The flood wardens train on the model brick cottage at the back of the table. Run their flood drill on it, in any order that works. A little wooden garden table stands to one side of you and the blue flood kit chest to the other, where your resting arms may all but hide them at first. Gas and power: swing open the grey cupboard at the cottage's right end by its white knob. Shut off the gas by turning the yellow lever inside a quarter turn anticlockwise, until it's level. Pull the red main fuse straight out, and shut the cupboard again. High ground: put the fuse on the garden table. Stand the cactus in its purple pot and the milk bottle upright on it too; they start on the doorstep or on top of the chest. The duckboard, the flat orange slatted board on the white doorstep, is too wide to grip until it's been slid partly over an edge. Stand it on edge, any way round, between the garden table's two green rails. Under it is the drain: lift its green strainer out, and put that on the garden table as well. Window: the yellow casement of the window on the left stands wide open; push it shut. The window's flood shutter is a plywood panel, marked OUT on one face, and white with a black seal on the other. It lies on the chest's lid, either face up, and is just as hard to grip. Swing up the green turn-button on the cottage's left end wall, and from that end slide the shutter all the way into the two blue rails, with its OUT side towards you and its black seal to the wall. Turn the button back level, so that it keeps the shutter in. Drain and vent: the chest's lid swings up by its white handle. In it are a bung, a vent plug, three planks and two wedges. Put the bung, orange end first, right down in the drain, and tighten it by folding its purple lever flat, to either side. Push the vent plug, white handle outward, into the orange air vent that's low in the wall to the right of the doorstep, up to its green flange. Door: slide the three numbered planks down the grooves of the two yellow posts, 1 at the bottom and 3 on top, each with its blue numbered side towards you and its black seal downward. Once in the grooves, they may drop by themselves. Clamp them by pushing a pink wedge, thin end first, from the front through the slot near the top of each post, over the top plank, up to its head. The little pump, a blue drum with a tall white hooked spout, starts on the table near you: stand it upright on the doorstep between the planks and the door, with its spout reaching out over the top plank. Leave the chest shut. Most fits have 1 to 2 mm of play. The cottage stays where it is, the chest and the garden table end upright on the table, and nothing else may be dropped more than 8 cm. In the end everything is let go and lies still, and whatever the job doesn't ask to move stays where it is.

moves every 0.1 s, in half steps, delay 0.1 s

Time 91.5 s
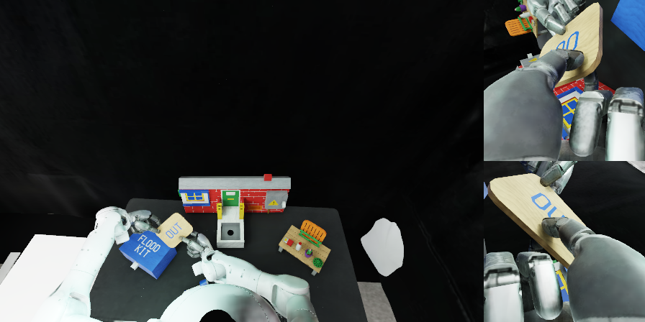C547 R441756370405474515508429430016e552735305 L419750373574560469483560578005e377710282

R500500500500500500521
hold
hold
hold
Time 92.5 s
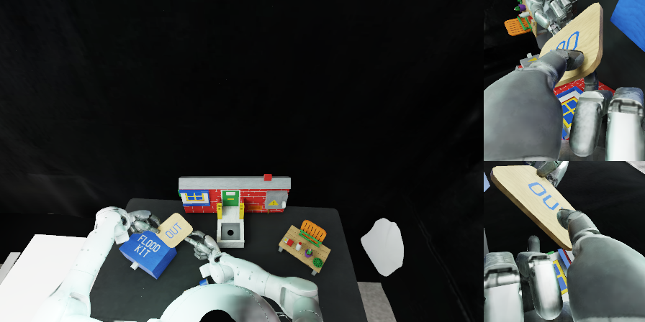C547 R452759369405473515509429430036e560736303 L419750373574560469483560578005e377710282

R507504500
hold
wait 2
L477476543516508516497
L455450586531516532497
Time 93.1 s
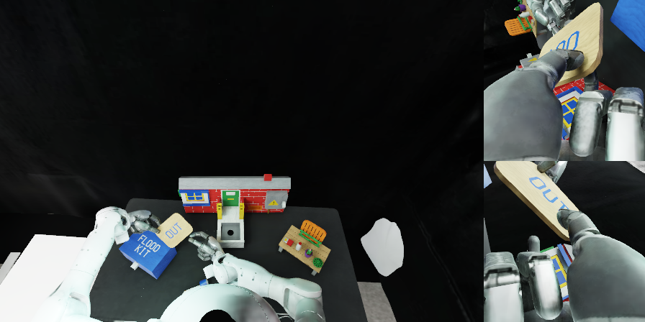C547 R453760369405473515508429430036e563736302 L417748377570566471482555581005e379709285

L451462605540512540497
L448490610543508547497e519468557
L444506607542516544497e524464560
L440512607542526541497
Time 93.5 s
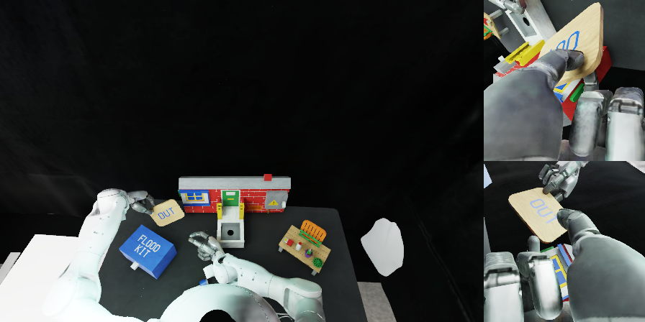C547 R453760369405474515508429430036e563736302 L404745400540591490479520596005e385704299

L468518612536530542497
L492518619531528546497
L505508569519516525497
L510496514504504505497
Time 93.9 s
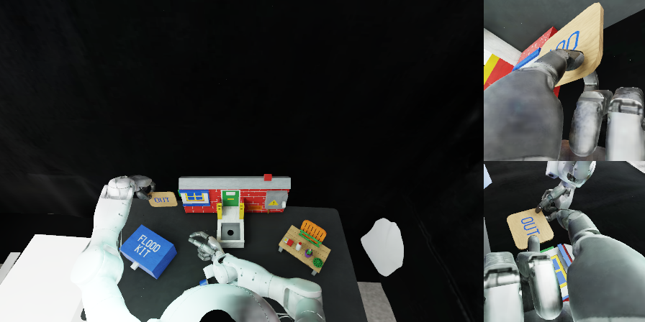C547 R453760369405474515508429430036e562736302 L400748421513599507495494600005e396699313

hold
hold
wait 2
L510502502
L524502504501498498497
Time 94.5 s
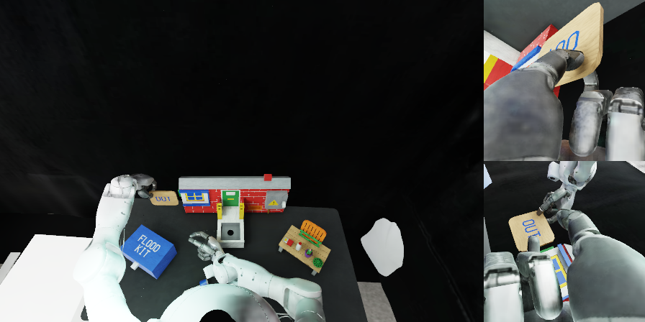C547 R453760369405474515508429430036e562736302 L400748421512599506495494600005e397699314

L528502502
L522502500
L522500500
L523500502
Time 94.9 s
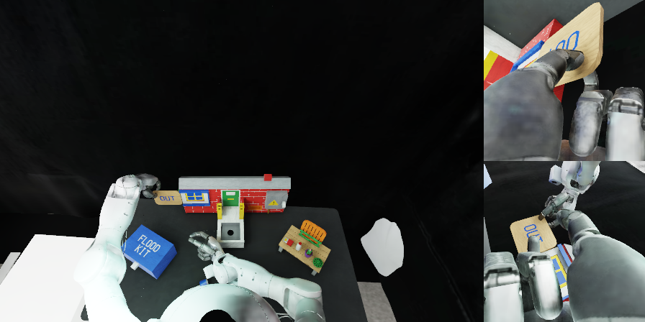C547 R453760369405474515508429430036e562736302 L406749421513599507494494600005e397700314

L530500502
L540500501
L543502501
L542502500e500500500
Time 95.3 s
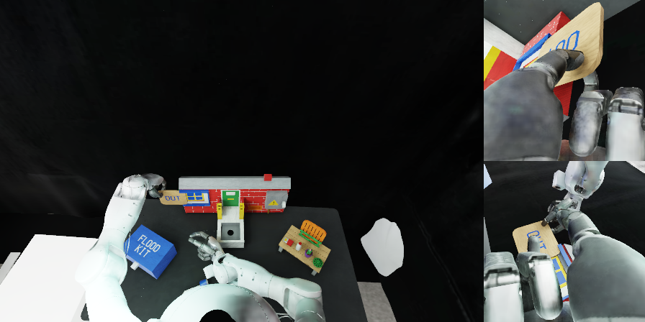C547 R453760369405474515508429430036e562736302 L414749422513599507494494600005e398702314

L542500500e502500501
L540498501
L543500501
L542500500
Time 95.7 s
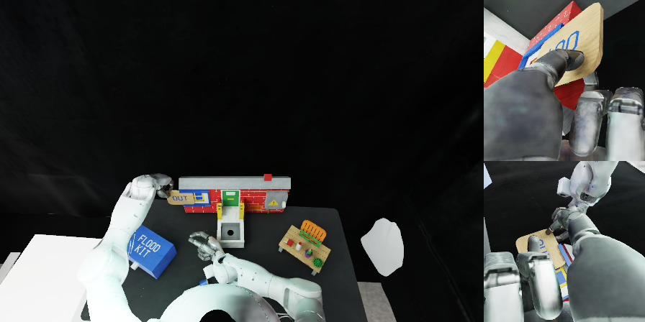C547 R453760369405474515508429430036e562736302 L423748422513599507494494600005e399702314

L524502500
L507502500
hold
hold
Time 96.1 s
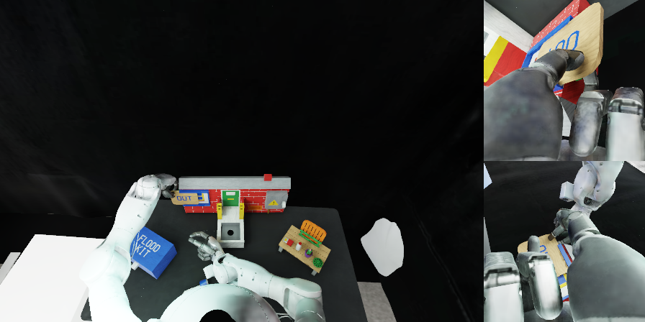C547 R453760369405474515508429430036e562736302 L426749422513599507494494600005e400703315

L500500500500500500516
L500500500500500500516
L500500500500500500510
hold
hold
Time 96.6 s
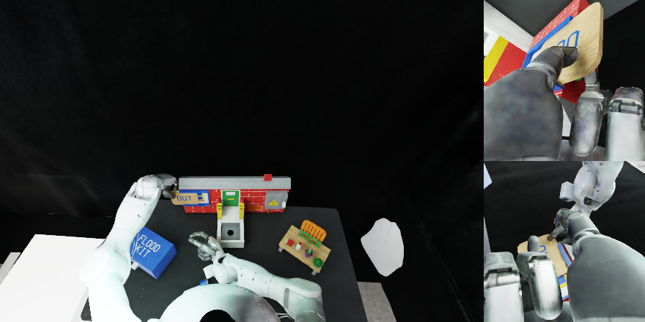C547 R453760369405474515508429430036e562736302 L426749422513599507494494600017e399703314

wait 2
L495468497
L491434496
L491456499
L498490499
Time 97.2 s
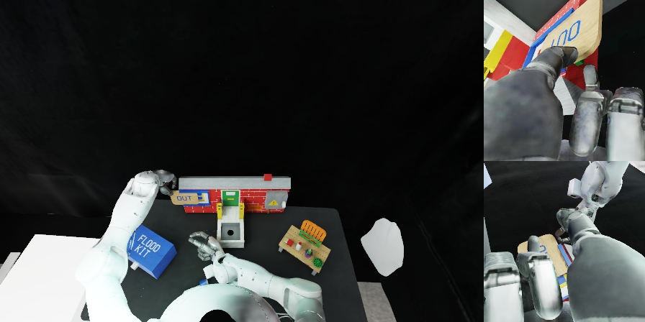C547 R453760369405474515508429430036e562736302 L425740422513599507494494600017e398701314

hold
hold
hold
L488492499499482480482
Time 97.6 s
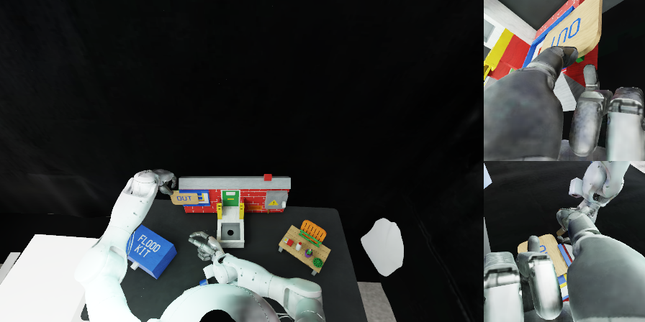C547 R453760369405474515508429430036e562736302 L425740421513599507494494600017e397702313

L477482498497462459482
L461496497501456457500
L452508498506454460500
L447524499507454459500
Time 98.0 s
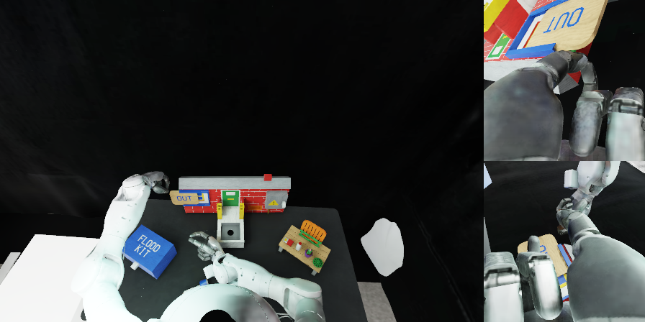C547 R453760369405474515508429430036e562736302 L417739421541590517461500592000e394708307

L450536502509458455500
L459548503507462451500
L469554503506462450500
L488558504502460452500
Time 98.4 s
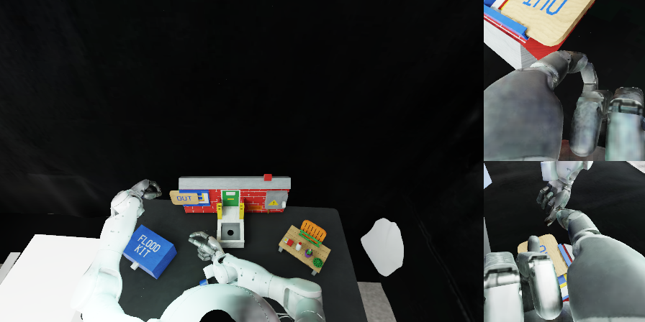C547 R453760369405474515508429430036e562736302 L408748422562568539437514576000e395718300

L499562504499460453500
L525564506497456456500
L544566507494452459500
L530538502496474478500
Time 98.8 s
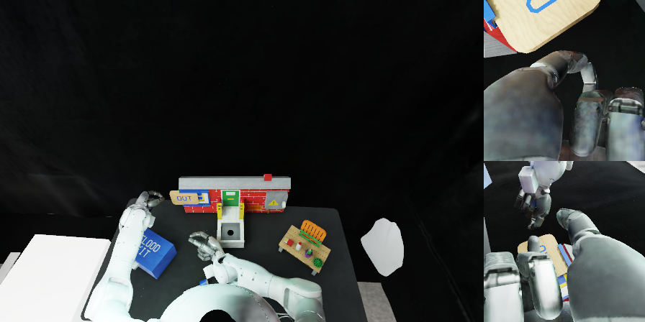C547 R453760369405474515508429430036e562736302 L412761424564547560423540551000e401728297

L510510500499496494500
hold
hold
hold
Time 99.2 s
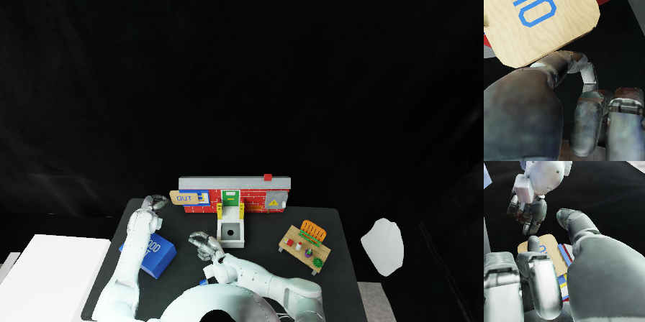C547 R453760369405474515508429430036e562736302 L413763424564546561424542549000e405731297

hold
L514496500
L529496501
L529498501
L526498501
L529500501
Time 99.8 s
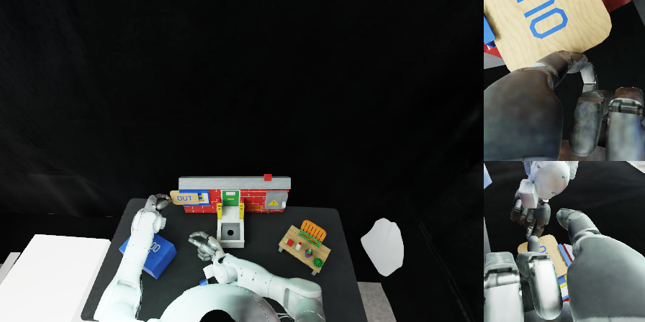C547 R453760369405474515508429430036e562736302 L419762424564546561424542549000e406732297

L533500499
L542500500
L533502501
L527502500
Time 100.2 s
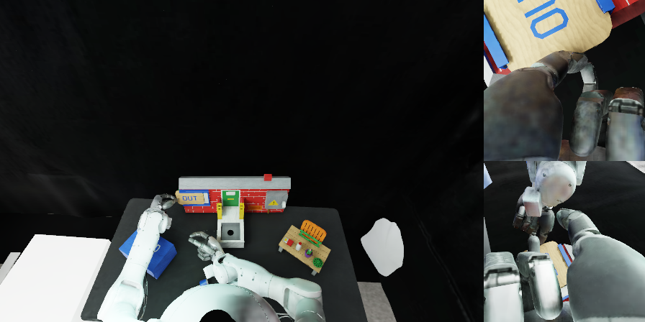C547 R453760369405474515508429430036e562736302 L426762424564546561424542549000e408733297

L522500500
L519500501
L520502499
L510500500
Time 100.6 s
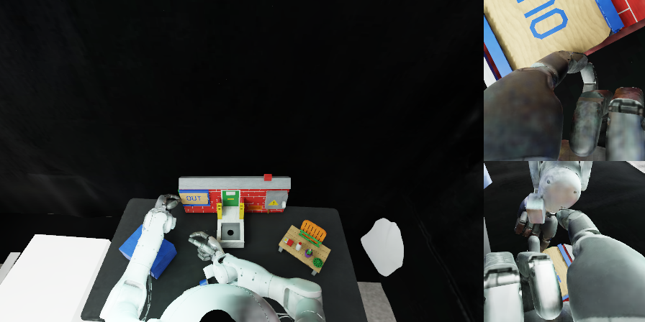C547 R453760369405474515508429430036e562736302 L430762424564546561424542549000e410733297

hold
hold
hold
hold
L504500501
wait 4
L472496498501504491500
L440492495503506482500
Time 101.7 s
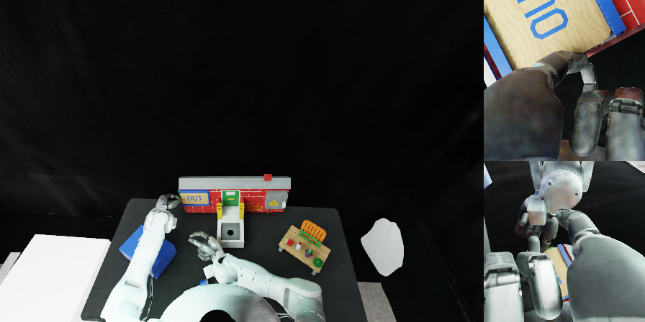C547 R453760369405474515508429430036e562736302 L429761424567544560426544551000e409732298

L438464508485502470500
L457436523467502457500
L491436548474502450500
L521454564482500446500
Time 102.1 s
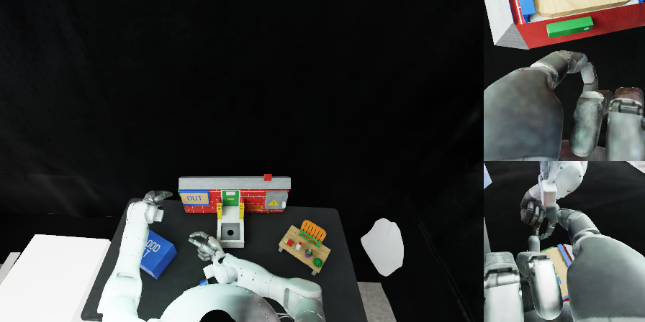C547 R453760369405474515508429430036e562736302 L420752429579530553445572542000e409726305

L547474538492502465500
L558488509502502487500
L530502477
L505498457e427510451
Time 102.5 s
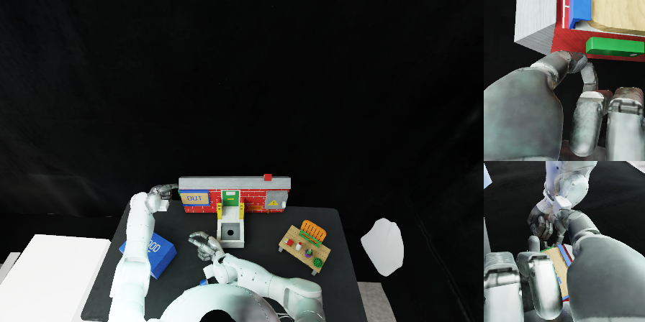C547 R453760369405474515508429430036e562736302 L430747432584517551459582541000e411722310

L491514450
L493518454
L494528459
L496536463
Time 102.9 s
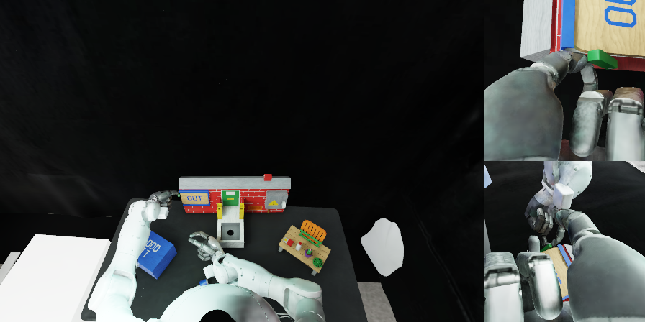C547 R453760369405474515508429430036e562736302 L429750422584518551458581540000e401724301

L498532474e476498478
L498528486e480490491
L497514493
L500508497
